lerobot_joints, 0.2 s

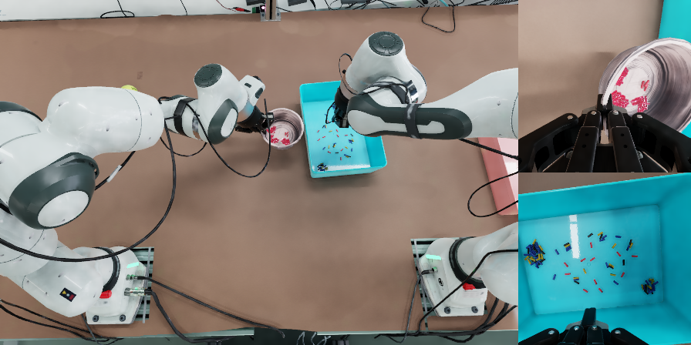R joints 37 6 1 -130 2 140 129, 428 -181 161, 2 6 -100, -100 6 -2, 2. L joints -33 21 -13 -124 -24 158 -28, 418 47 113, 2 -35 -94, 6 -93 35, 6. Camera -20 55 1069, 30 1 -96, -3 -100 -2
{"right_j1.pos": 36.7, "right_j2.pos": 6.4, "right_j3.pos": 0.8, "right_j4.pos": -129.8, "right_j5.pos": 2.4, "right_j6.pos": 140.2, "right_j7.pos": 129.2, "right_grip.pos": 3, "left_j1.pos": -32.9, "left_j2.pos": 20.8, "left_j3.pos": -13.5, "left_j4.pos": -123.7, "left_j5.pos": -23.7, "left_j6.pos": 157.8, "left_j7.pos": -28.4, "left_grip.pos": 7}

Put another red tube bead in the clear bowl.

{"right_j1.pos": 36.9, "right_j2.pos": 9.5, "right_j3.pos": 4.4, "right_j4.pos": -124.8, "right_j5.pos": 16.2, "right_j6.pos": 142.5, "right_j7.pos": 122.3, "right_grip.pos": 0, "left_j1.pos": -32.9, "left_j2.pos": 20.8, "left_j3.pos": -13.5, "left_j4.pos": -123.7, "left_j5.pos": -23.7, "left_j6.pos": 157.8, "left_j7.pos": -28.4, "left_grip.pos": 0}
